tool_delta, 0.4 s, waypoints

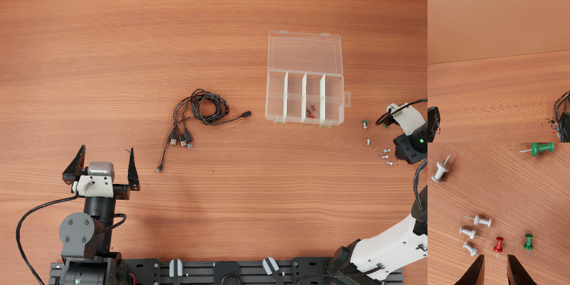R 447 844 234, -1 100 -2, 89 2 45, 18. L -224 708 199, 2 9 100, 99 13 -3, 93. Camera 881, -1 96 30, 100 1 0

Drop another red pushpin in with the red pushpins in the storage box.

R498503519500499484500 L500500500
